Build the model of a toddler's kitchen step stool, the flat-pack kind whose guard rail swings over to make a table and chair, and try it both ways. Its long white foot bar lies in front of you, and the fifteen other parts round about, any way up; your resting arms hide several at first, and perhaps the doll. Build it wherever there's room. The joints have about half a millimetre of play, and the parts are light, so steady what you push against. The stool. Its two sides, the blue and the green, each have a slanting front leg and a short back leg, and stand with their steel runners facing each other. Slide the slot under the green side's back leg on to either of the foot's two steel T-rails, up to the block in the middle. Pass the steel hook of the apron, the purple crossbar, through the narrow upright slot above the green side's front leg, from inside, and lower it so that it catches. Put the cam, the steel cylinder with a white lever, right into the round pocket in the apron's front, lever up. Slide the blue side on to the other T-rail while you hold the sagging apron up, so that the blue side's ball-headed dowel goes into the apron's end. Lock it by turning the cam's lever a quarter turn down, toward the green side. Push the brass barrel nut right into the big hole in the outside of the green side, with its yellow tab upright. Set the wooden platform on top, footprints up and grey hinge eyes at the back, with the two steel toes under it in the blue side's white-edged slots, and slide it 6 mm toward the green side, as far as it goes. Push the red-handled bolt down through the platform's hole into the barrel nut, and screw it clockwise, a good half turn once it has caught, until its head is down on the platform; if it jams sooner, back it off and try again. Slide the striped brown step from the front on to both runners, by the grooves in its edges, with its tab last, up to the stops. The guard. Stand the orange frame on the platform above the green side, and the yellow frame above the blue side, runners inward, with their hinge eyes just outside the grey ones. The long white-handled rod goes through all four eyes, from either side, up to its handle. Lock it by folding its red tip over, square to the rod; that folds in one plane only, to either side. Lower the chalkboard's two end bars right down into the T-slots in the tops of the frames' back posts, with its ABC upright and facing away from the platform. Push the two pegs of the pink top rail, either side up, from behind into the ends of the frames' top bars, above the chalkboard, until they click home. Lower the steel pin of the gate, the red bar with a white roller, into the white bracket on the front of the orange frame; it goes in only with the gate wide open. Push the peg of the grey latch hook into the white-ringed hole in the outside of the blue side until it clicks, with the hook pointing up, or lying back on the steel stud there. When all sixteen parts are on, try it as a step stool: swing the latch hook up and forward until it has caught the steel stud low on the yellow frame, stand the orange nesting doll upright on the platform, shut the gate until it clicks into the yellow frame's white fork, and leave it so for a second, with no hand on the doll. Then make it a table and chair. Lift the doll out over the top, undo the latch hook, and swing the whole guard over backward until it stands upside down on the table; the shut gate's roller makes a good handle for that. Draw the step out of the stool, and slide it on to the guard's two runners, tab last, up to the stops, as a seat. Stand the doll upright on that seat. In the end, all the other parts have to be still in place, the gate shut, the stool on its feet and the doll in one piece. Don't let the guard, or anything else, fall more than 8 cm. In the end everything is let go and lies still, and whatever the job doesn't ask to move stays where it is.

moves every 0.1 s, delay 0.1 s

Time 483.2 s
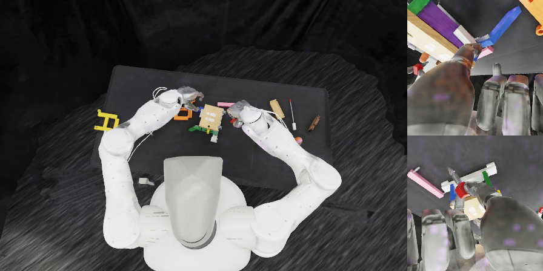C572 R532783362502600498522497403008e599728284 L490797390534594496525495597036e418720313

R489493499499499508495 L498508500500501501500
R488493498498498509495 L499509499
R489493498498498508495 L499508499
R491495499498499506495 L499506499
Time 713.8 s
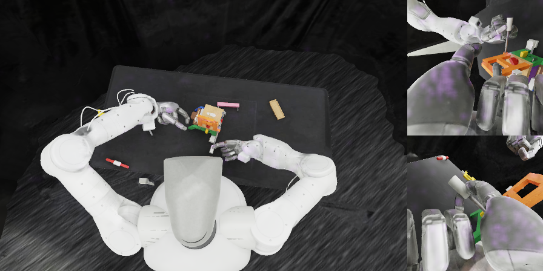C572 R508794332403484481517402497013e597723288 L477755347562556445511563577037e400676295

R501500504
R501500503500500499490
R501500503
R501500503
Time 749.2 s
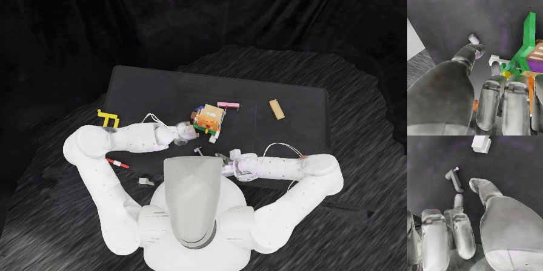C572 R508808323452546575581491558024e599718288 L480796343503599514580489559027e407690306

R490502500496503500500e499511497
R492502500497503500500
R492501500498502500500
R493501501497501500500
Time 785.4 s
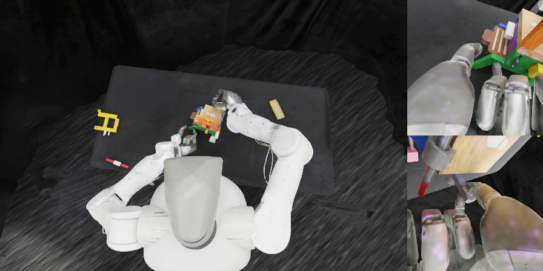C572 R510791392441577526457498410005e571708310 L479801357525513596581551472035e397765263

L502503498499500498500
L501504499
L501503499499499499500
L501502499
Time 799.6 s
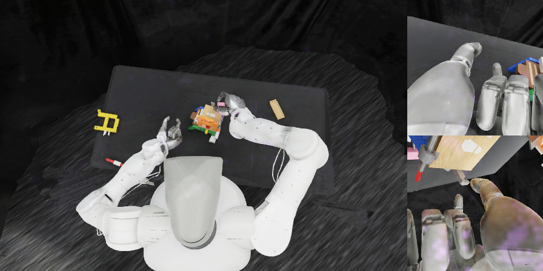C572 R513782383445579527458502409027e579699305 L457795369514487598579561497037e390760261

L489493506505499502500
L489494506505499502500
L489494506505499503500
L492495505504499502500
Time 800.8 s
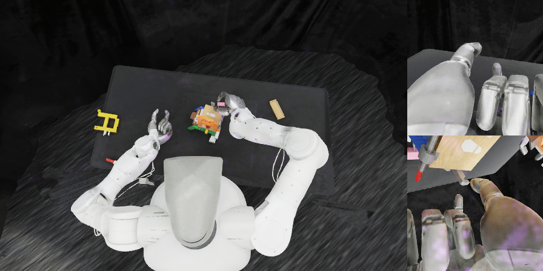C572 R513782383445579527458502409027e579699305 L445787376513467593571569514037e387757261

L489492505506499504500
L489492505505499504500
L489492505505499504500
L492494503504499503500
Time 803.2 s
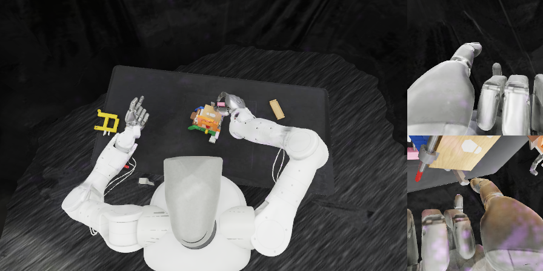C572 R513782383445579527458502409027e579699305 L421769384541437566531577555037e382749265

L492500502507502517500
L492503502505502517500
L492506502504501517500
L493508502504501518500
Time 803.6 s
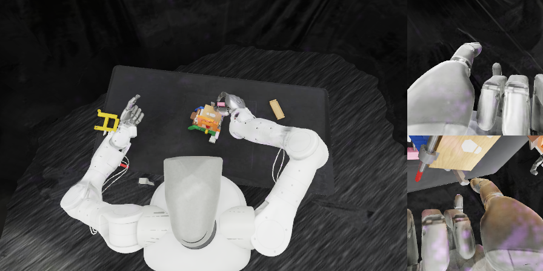C572 R513782383445579527458502409027e579699305 L417769385558443558513577562037e381747266

L494510502503501518500
L493510501502501518500
L492511501502500518500
L492511501501499518500
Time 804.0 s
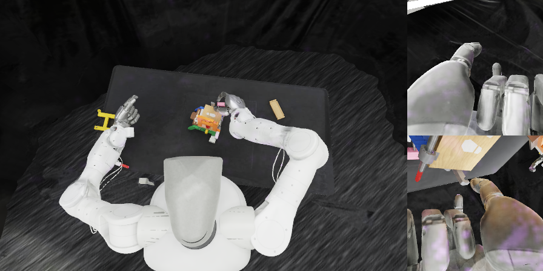C572 R513782383445579527458502409027e579699305 L415774386572458555493575566037e380746268

L492511501500498517500
L494506500501499510500
L494506500500499509500
L493509501499498513500
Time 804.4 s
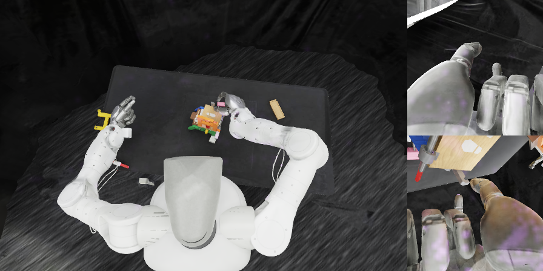C572 R513782383445579527458502409027e579699305 L412777386579473555477571567037e379744268

L493508501500498512500
L492508500500499510500
L491510500499498511500
L491510501498497512500
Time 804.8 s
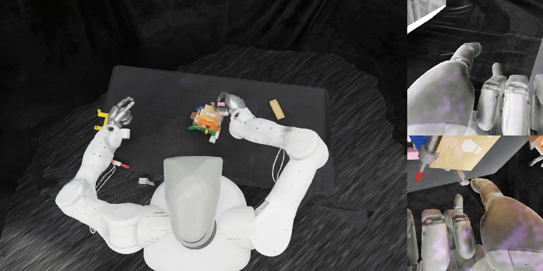C572 R513782383445579527458502409027e579699305 L409781386581487557464566566037e378742268

Re503504499 L491510500498498512500
Re503504499 L490510500498498511500
L490510500498498510500
L493507500499498507500
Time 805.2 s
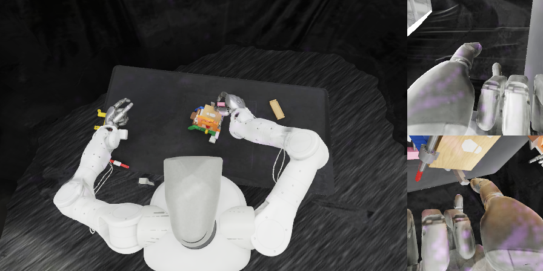C572 R513782383445579527458502409027e580699305 L405785386580502560451560563037e378741268

L492507500498498507500
L490509500498498509500
L489509500498497510500
L491508499498498508500
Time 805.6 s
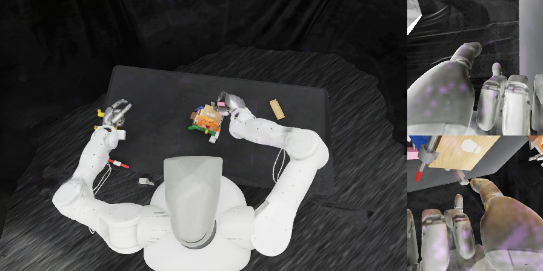C572 R513782383445579527458502409027e580699305 L401789387577513562442555560037e377740268

L491507499498498507500
L490509499497497508500
L489509498497497509500
L490508498497497509500
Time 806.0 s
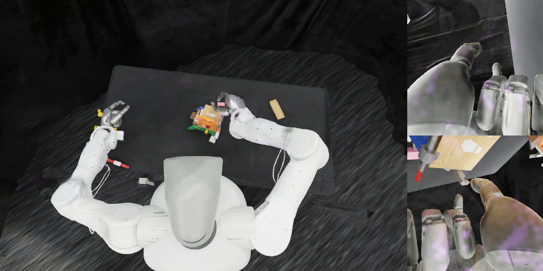C572 R513782383445579527458502409027e580700305 L397793386572524564433549556037e376739268

L490508498497497508500
L489508498497497508500
L488508498497497508500
L489508498497497508500
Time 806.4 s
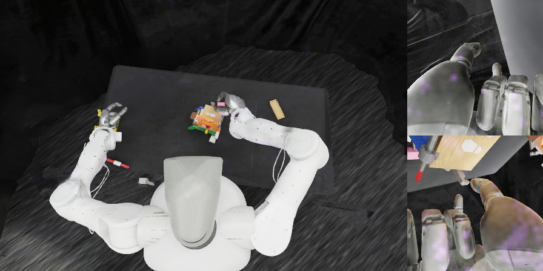C572 R513782383445579527458502409027e580700305 L393796385566536566425542551037e376738267

L493505499498498505500
L493504498498498504500
L490506497497498506500
L488507496497497508500
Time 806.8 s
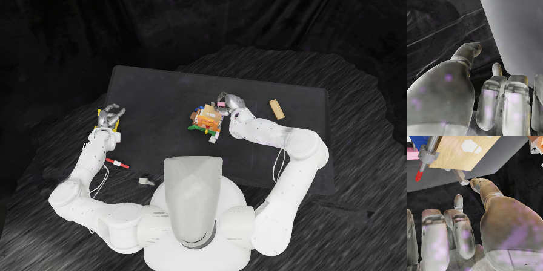C572 R513782383445579527458502409027e580700305 L389799385560544567420537547037e375737267

L488507497497497508500
L493504498498498505500
L492504497498498505500
L489506496496497506500
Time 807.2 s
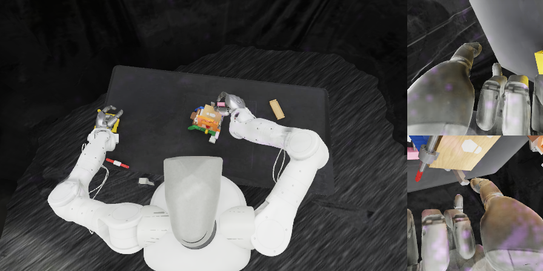C572 R513782383445579527458502409027e580700305 L385801383553552567415531543037e375736267

L488506495496496507500
L488505495497497507500
L492504497498498505500
L492504497497497505500
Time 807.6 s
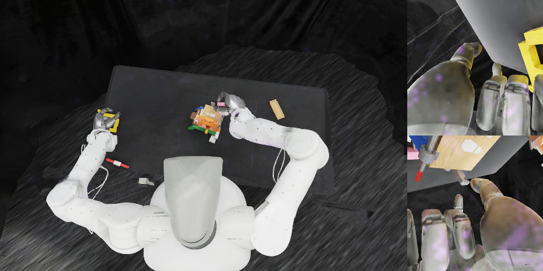C572 R513782383445579527458502409027e580700305 L380803382545560567411524538037e374735267

L490505495496497506500
L488504494496497507500
L488505494497496507500
L492503496498497505500
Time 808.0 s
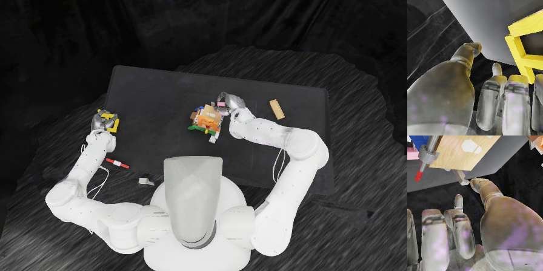C572 R513782383445579527458502409027e580700305 L376806380536567565407518533037e374734267

L493503495497498505500
L490503493496497506500
L488504493496496506500
L489504493496496506500
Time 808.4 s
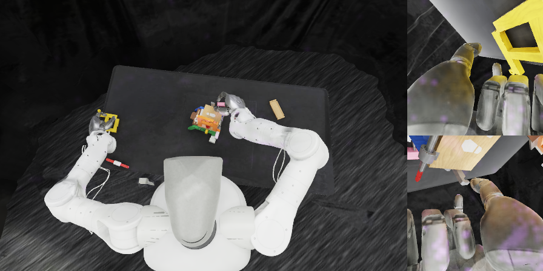C572 R513782383445579527458502409027e580700305 L372807377527573563405511528037e374733267

L493502495498497505500
L494501495498498505500
L493502494497497505500
L492502494497497505500
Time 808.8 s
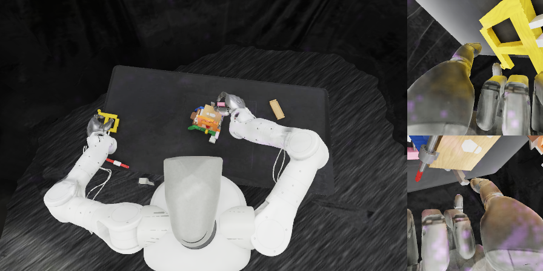C572 R513782383445579527458502409027e580700305 L369808375518577561403504524037e373732267

L493501494497497504500e499493504
L494501495497497504500e499493504
L494499497498498504500
L497501497
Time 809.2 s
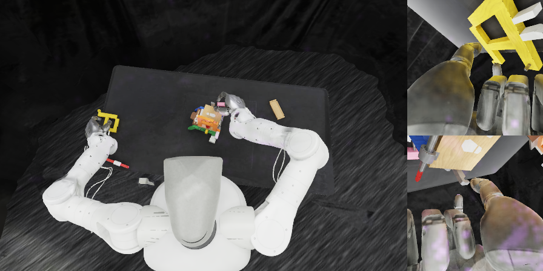C572 R513782383445579527458502409027e580700305 L366809372511581558402499520037e373730268

L498500497499498502500
L497500496498498503500
L497500496498498503500
L497501496498498503500
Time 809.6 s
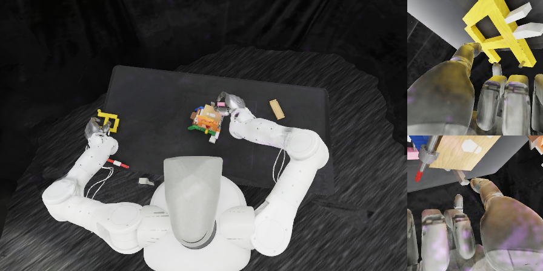C572 R513782383445579527458502409028e580700305 L365809371506582557402495518037e373730268

L497500497499499502500
L498500497499499502500
L498500497499498502500
L498500498499499502500
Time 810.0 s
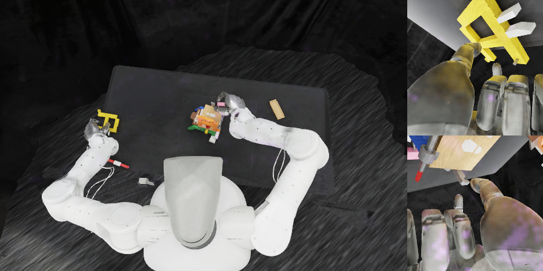C572 R513782383445579527458502409028e580700305 L363810369502584555402492516037e373729268

L498499498499499502500
L498500498498498502500
L498498500
L498497501500499501500
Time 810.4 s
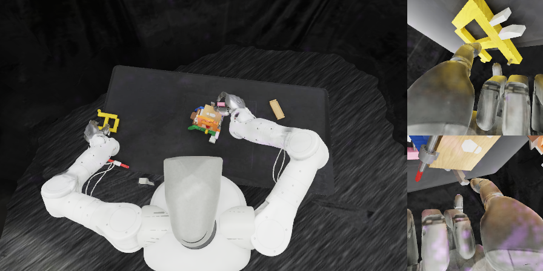C572 R513782383445579527458502409028e580700305 L363810368499585553402490514037e373725272

L498500497499499502500
L499499498499499502500
L499498499499499502500
L499499499
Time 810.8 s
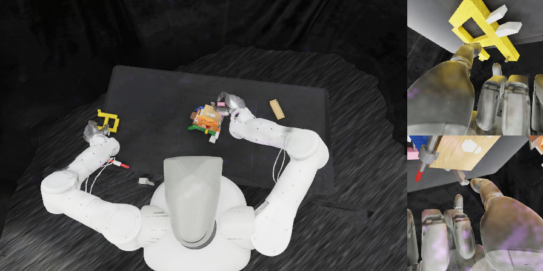C572 R513782383445579527458502409028e580700305 L362810367496586551402487513037e374722274

hold
hold
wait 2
L501503502
L503506505
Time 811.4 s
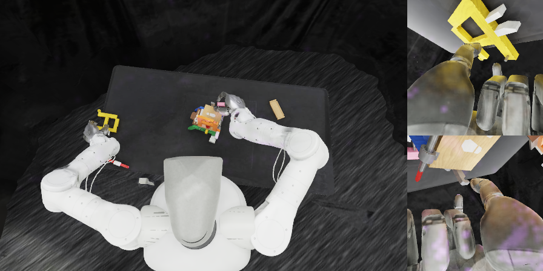C572 R513782383445579527458502409028e580700305 L361810367495586551402487513037e374721276

L505509506
L505511507
L505512507e509504515
L504508504e507500512
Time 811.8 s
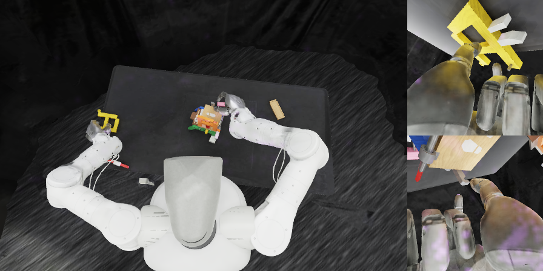C572 R513782383445579527458502409028e580700305 L363814369495586551402487513037e376723279

L503505505
L503508505
L503507504501501500495
L502504503501501500495
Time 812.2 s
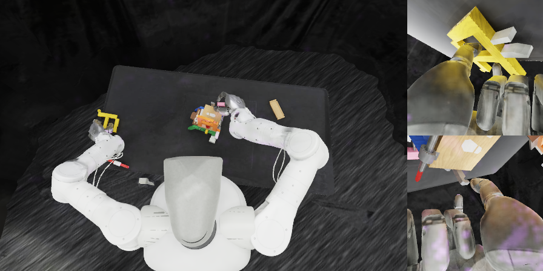C572 R513782383445579527458502409028e580700305 L364817371495586551402487513037e379724283

L500503502500500500491
L501502503500500500494e504497508
L500501503500500500491e504496508
L500499504500500500494
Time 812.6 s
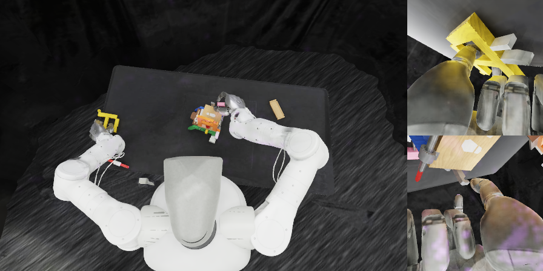C572 R513782383445579527458502409028e580700305 L364818372495585552402487513026e380725285

L500501502500500500495
hold
L500500500500500500481
L500500500500500500482
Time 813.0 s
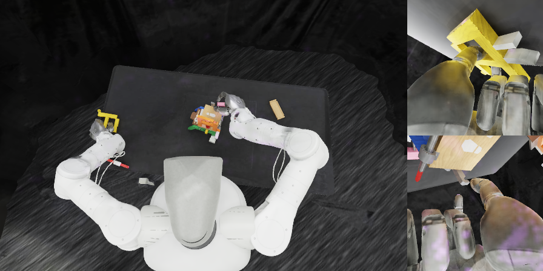C572 R513782383445579527458502409028e580700305 L365818373495585552402486513017e381725286

L500500500500500500489
L500500500500500500489
L500500500500500500489
L500496500
L500491500
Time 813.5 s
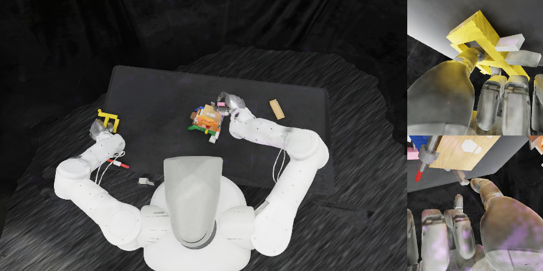C572 R513782383445579527458502409028e580700305 L365818373495585552402487513014e381724286

L499488501
L500486500e498485502
L500485500e498484502
L500489502
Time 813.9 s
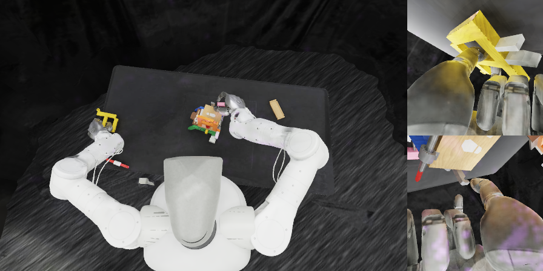C572 R513782383445579527458502409028e580700305 L365812373495585552402487513014e380720286

L499493500
L500493500
L500495500
hold
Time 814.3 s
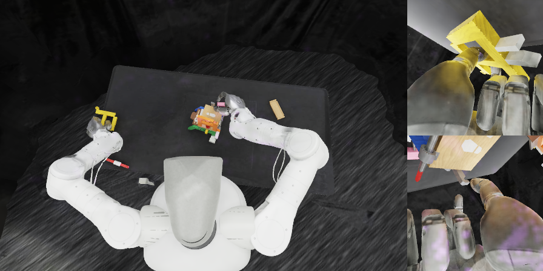C572 R513782383445579527458502409028e580700305 L365810373495585552402487513014e379717285

hold
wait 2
R499494500 L494497499500500499490
R499488499500498499500 L489494498500501498490
R499486500 L488493498500501498490
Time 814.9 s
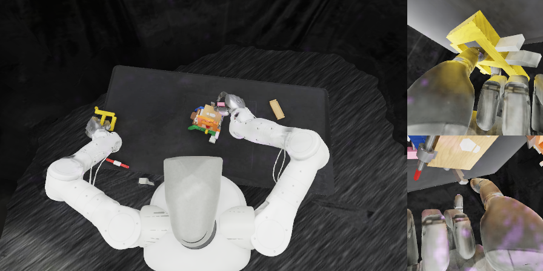C572 R513780382445580526459502409028e580699305 L363809373496586552402487514014e378717284

R499486500501498500500 L489493497500501498490
R498486499501498500500 L489493497500502497490
R498486499501498499500 L488492497500502497490
R498486499500498499500 L488492497e496492494
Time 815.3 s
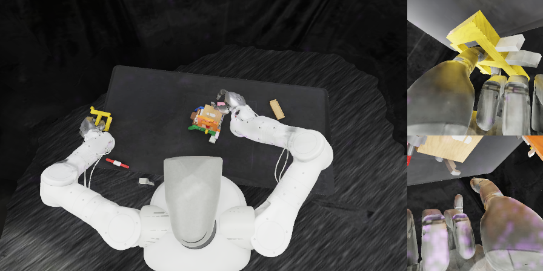C572 R512775382445580525462503408028e581695303 L358806371501586551402491516014e375715279

R498486499500497499500 L488492497500501498490e497492495
R498485500 L489492498500502497490
R498485500501498499500 L488492497500502497490
R499489499 L491494498
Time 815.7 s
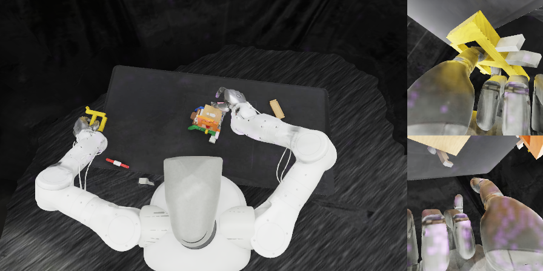C572 R511768382445580524465504406028e582691302 L353803370506586551402495519014e373713276

R499489499501498499500 L492493498500501498490
R498487499500497499500 L492492498500502497490
R498486499500497499500 L491491497501503497490
R498486499501497500500 L491491497500503496490
